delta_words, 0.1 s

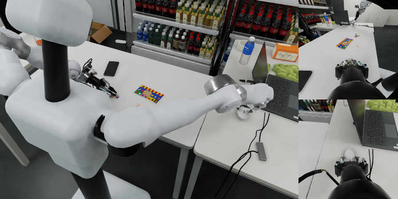R 529 946 846, 12 91 40, 95 1 -32, 61. L -212 957 995, 77 64 -8, -10 0 -100, 26. Camera 978, 0 71 70, 100 0 0

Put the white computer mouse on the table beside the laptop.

R right 27 down 10 near 9 cw 2 close 11 L right 0 tipaway 0 close 1
